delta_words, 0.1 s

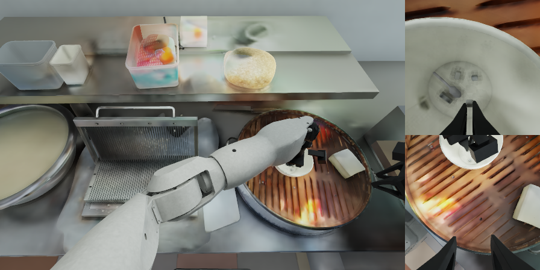R 497 535 216, -36 86 36, 72 1 70, 35. L 337 705 355, 13 99 -3, -31 1 -95, 6. Base. Camera 849, 0 82 57, 100 0 0

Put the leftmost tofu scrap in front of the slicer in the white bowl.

R right 0 tipaway 0 open 1 L right 1 down 5 near 1 close 1 B500500500
